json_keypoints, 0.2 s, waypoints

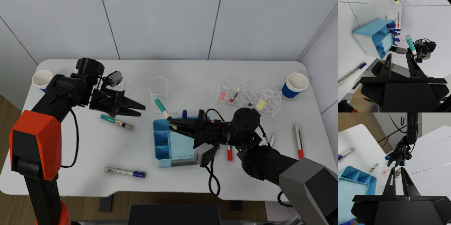R 272 -9 259, 18 98 -4, 42 -4 91, 13. L 332 93 211, -6 -91 -41, -1 -41 91, 38. Camera 5 -5 853, 45 1 -89, 1 -100 -1
{"right": {"points": [249.7, -126.9, 264.4, 264.8, -8.4, 244.3, 278.7, -9.7, 274.3]}, "left": {"points": [339.4, 202.5, 260.1, 332.2, 81.3, 237.8, 332.7, 104.8, 184.9]}}

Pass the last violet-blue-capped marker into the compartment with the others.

{"right": {"points": [248.9, -134.6, 294.3, 272.4, -17.6, 278.1, 282.6, -19.0, 295.2]}, "left": {"points": [334.6, 209.4, 253.6, 321.2, 89.7, 226.3, 330.0, 114.6, 174.6]}}
